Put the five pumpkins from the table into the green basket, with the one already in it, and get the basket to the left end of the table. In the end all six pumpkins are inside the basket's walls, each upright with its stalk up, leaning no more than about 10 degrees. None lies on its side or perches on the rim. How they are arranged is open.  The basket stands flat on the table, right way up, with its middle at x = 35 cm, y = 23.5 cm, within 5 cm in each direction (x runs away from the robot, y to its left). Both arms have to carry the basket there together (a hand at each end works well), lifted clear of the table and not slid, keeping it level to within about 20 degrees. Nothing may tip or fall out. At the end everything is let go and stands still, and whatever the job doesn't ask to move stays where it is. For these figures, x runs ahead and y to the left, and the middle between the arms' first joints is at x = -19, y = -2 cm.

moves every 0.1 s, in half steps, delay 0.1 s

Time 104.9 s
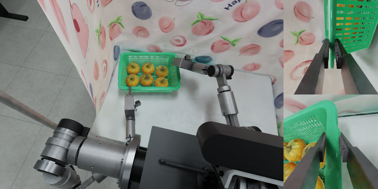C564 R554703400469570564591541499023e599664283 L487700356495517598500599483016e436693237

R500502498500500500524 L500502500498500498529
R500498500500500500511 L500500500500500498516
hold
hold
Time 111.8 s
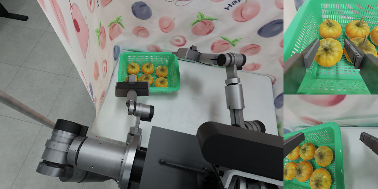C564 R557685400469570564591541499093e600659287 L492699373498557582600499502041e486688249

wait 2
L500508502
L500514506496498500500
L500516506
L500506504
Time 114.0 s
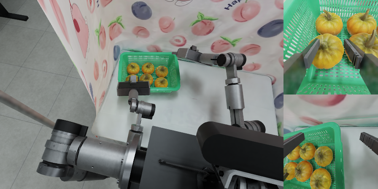C564 R557685400469570564591541499093e600659287 L493706376497560580600500503041e486689251

L504500502
L504500502
L504500500
L504498500
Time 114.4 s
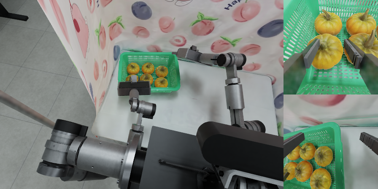C564 R557685400469570564591541499093e600659287 L493706377497560580600500504041e486689252

L506500502
L504500502
L504500500
hold
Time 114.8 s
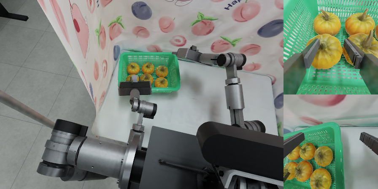C564 R557685400469570564591541499093e600659287 L494706377497560580600500504041e487688252

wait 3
L498500500
hold
hold
L498500500
hold
hold
L498500498
L496500498
L496498500
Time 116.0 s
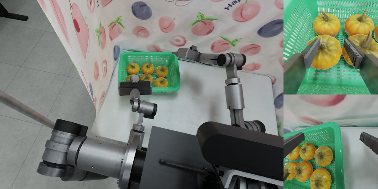C564 R557685400469570564591541499093e600659287 L494705377497560580600499504041e487688252

L494494500
L496484498
L496478498
L498462500502500500515
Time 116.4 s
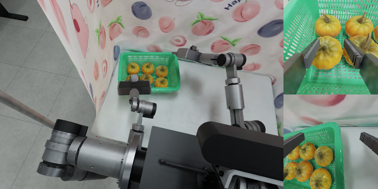C564 R557685400469570564591541499093e600659287 L493702376497560580600500503041e487688253

L500450500504500500515
L500448500506500500540e503502520
L500448502506500500537e501504522
L500470502502500500526
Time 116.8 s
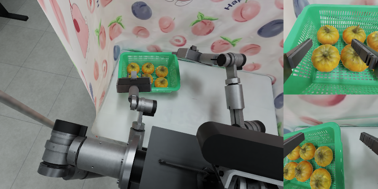C564 R557685400469570564591541499093e600659287 L493692376498557582600499504079e489688255

L500490500500500500513
hold
hold
hold
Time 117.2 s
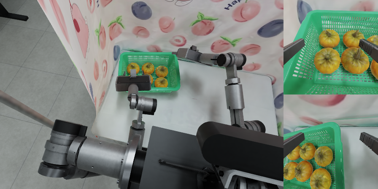C564 R557685400469570564591541499093e600659287 L493691377497557582600500504091e489688257

hold
hold
hold
hold
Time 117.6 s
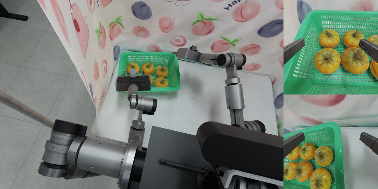C564 R557685400469570564591541499093e600659287 L493691377497557582600500504091e489688257

hold
hold
hold
hold
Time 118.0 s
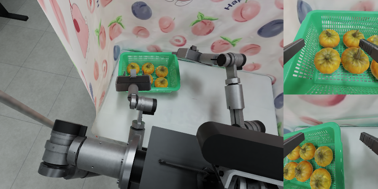C564 R557685400469570564591541499093e600659287 L493691377497557582600500504091e489688257

hold
hold
hold
hold
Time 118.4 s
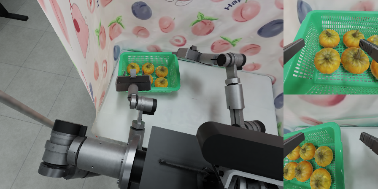C564 R557685400469570564591541499093e600659287 L493691377497557582600500504091e489688257

done
